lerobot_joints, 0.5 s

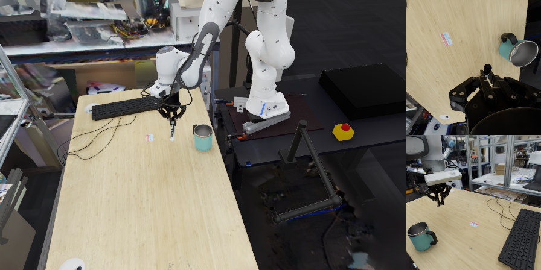R joints 23 7 -12 -144 22 153 -85, 461 103 185, 0 15 -99, -97 24 3, 16. Camera 504 1049 1050, -13 -69 -71, -98 19 0
{"j1.pos": 23.0, "j2.pos": 7.3, "j3.pos": -11.6, "j4.pos": -143.7, "j5.pos": 22.2, "j6.pos": 153.0, "j7.pos": -85.4, "grip.pos": 19}

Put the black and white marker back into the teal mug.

{"j1.pos": 25.1, "j2.pos": -8.4, "j3.pos": -9.6, "j4.pos": -154.0, "j5.pos": -12.8, "j6.pos": 140.0, "j7.pos": -44.9, "grip.pos": 0}
